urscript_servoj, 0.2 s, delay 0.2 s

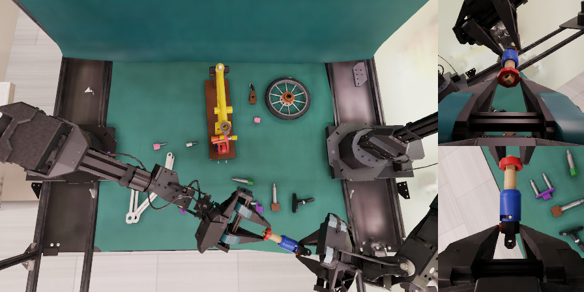R joints 55 -7 18 -29 60 94, -274 -180 226, -3 53 -85, 89 -38 -27, 25. L joints -22 20 18 3 -36 18, -231 -91 223, -40 -91 -3, -85 39 -35, 30. Camera -150 25 793, 22 -2 -97, 0 -100 2
servoj([0.9615, -0.1158, 0.3211, -0.5074, 1.0535, 1.6382]) # right
rq_move(150) # right
servoj([-0.3881, 0.3575, 0.3060, 0.0603, -0.6301, 0.3158]) # left
rq_move(132) # left

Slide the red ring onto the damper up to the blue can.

servoj([0.9615, -0.1158, 0.3211, -0.5053, 1.0535, 1.6382]) # right
rq_move(255) # right
servoj([-0.3913, 0.3802, 0.2695, 0.0583, -0.6147, 0.3269]) # left
rq_move(255) # left
